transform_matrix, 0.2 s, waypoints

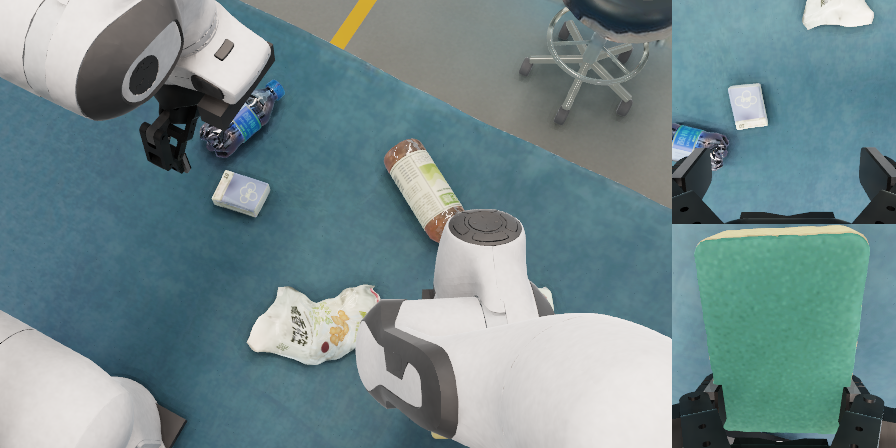R 217 -154 72, -36 -23 -91, 48 -88 3, 55. L 326 242 299, -1 -1 -100, -100 2 1, 85. Camera 30 -77 1008, 35 18 -92, 46 -89 0
right matrix: 0.802 0.479 -0.357 0.217 0.422 -0.877 -0.227 -0.154 -0.422 0.031 -0.906 0.072; gripper: 0.055
left matrix: -0.024 -1.000 -0.014 0.326 -1.000 0.024 -0.009 0.242 0.009 0.014 -1.000 0.299; gripper: 0.085

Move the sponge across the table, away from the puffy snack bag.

right matrix: 0.872 0.357 -0.335 0.226 0.322 -0.934 -0.156 -0.184 -0.368 0.028 -0.929 0.069; gripper: 0.015
